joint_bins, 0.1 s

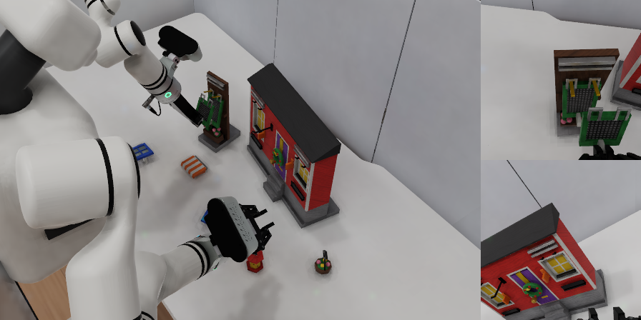R joints -16 93 -155 -115 -67 40 125, 303 -160 161, 86 21 -46, -5 -87 -50, 22. L joints -73 -80 -9 -107 -41 67 60, 372 165 126, 45 7 -89, 13 -99 -1, 6. Camera -104 -627 989, 41 54 -73, 80 -60 0

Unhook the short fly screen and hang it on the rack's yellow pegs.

128 128 128 128 128 128 128 90 129 130 128 127 129 127 128 8
